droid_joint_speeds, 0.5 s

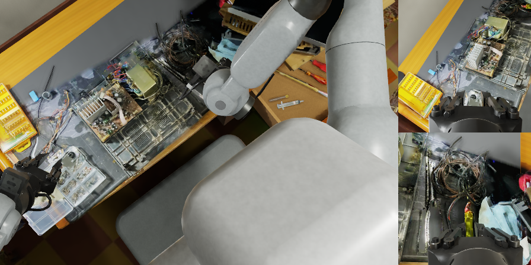R joints 31 51 -118 116 127 6 59, 384 -257 29, 38 -23 -90, 17 -94 31, 19. L joints 106 33 -44 -123 -74 19 3, 399 197 202, 34 -39 -86, -87 -47 -13, 31. Camera 97 18 1266, 14 -11 -98, -61 -80 0

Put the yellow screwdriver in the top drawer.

[0.14, -0.16, -0.07, 0.17, -0.06, -0.04, -0.09, 1.00, 0.00, 0.00, 0.00, 0.00, 0.00, 0.00, 0.00, 0.65]
